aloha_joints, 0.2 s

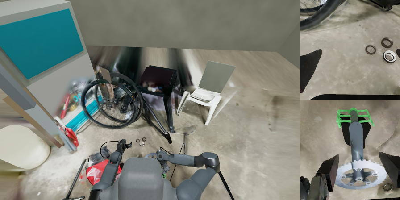R joints 0 45 -75 111 -53 38 -61, 299 -143 185, 0 0 -100, -46 89 0, 61. L joints 70 -73 -23 -100 -15 37 0, 543 204 235, 79 -14 -59, -17 -98 0, 101. Camera -83 -20 1555, 68 0 -73, 2 -100 3
[1.221, -1.278, -0.406, -1.752, -0.268, 0.637, 0.004, 1.00, -0.001, 0.782, -1.306, 1.934, -0.932, 0.668, -1.060, 0.60]

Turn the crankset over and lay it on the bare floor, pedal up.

[1.221, -1.278, -0.406, -1.752, -0.268, 0.637, 0.004, 1.00, -0.021, 0.795, -1.315, 1.907, -0.967, 0.659, -1.031, 0.60]
